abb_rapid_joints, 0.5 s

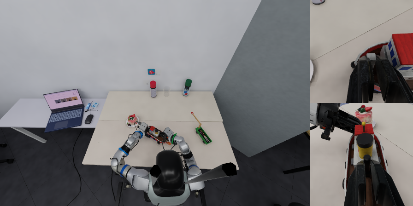R joints -38 -12 10 -28 9 74 35, 320 25 135, 50 76 -41, 82 -57 -5, 9. L joints -49 64 -39 -5 -70 32 -2, 384 127 114, 71 -49 -51, -57 -82 -1, 11. Camera -72 47 1008, 63 2 -78, 0 -100 -3
T_ROB_R: MoveAbsJ [-37.6,-11.8,9.8,-28.4,9.2,74.0,35.0], vmax, fine, tool0;
T_ROB_R: g_MoveTo 8.8;
T_ROB_L: MoveAbsJ [-48.5,64.4,-39.0,-4.8,-69.8,31.9,-2.2], vmax, fine, tool0;
T_ROB_L: g_MoveTo 11.0;

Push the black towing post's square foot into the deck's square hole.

T_ROB_R: MoveAbsJ [-37.0,-11.9,10.4,-28.0,9.1,73.2,35.0], vmax, fine, tool0;
T_ROB_R: g_MoveTo 0.0;
T_ROB_L: g_MoveTo 0.0;
